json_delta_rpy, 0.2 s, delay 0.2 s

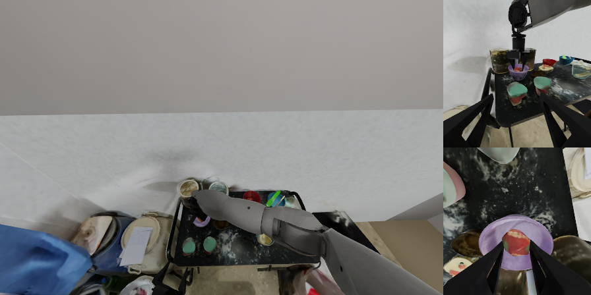R 490 172 59, 0 0 -100, 47 88 0, 45. L 258 248 107, 96 -28 -5, -28 -96 0, 84. Base. Camera 157 59 897, 74 0 -67, 0 -100 0

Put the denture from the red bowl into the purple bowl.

{"right": {"position": {"x": -1.1, "y": -0.7, "z": -5.4}, "grip": 0.06}, "left": {"grip": 0.95}}
